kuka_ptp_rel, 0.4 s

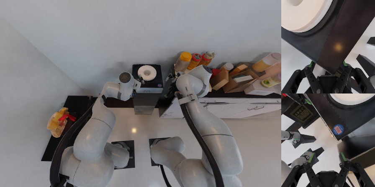R joints 16 -30 -31 -126 9 99 -63, 410 -264 959, 7 40 -91, 80 -58 -19, 85. L joints -22 -17 3 -132 7 138 48, 526 33 906, 38 -6 -92, -87 -37 -33, 86. Camera 61 -13 1662, 46 -3 -89, -7 -100 0

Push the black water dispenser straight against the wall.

R: PTP_REL {A1 0.10, A2 0.29, A3 -0.08, A4 0.22, A5 0.11, A6 0.01, A7 -0.13}
R: GRIP(85.2)
L: PTP_REL {A1 -0.09, A2 -0.32, A3 1.51, A4 -1.84, A5 -1.69, A6 2.02, A7 1.80}
